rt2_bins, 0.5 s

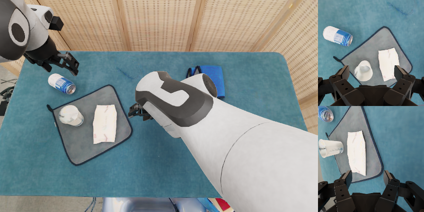R 490 53 128, -1 64 -77, 2 -77 -64, 60. L 602 300 272, 0 1 -100, -15 -99 -1, 85. Camera 286 -21 773, 36 -1 -93, 0 -100 1

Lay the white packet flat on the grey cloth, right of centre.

0 129 127 129 128 128 128 76 128 128 128 128 128 128 0
